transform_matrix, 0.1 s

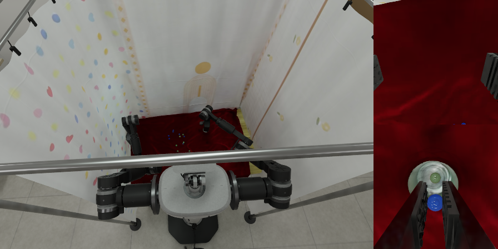R 592 -149 64, 1 1 -100, 99 -17 1, 12. L 490 421 122, 1 0 -100, 100 -4 1, 80. Camera -165 23 1429, 51 -1 -86, -5 -100 -2
right matrix: 0.169 0.986 0.008 0.592 0.986 -0.169 0.009 -0.149 0.010 0.006 -1.000 0.064; gripper: 0.012
left matrix: 0.044 0.999 0.014 0.490 0.999 -0.044 -0.001 0.421 0.000 0.014 -1.000 0.122; gripper: 0.080

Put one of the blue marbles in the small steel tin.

right matrix: 0.174 0.985 -0.004 0.589 0.985 -0.174 0.019 -0.150 0.018 -0.007 -1.000 0.055; gripper: 0.006
left matrix: 0.043 0.999 0.014 0.492 0.999 -0.043 0.001 0.423 0.001 0.014 -1.000 0.122
